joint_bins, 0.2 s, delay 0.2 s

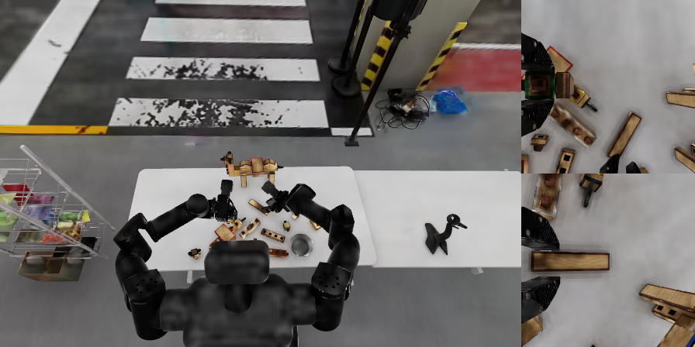R joints -63 -31 88 -66 -55 33 14, 549 -118 76, 31 39 -86, 79 -61 1, 31. L joints -58 35 -69 -100 131 37 81, 435 70 211, 26 -4 -97, -13 -99 0, 31. Camera -94 -38 1429, 53 -4 -85, -4 -100 2

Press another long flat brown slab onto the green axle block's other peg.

128 128 128 128 128 128 128 83 128 128 128 128 128 128 128 42
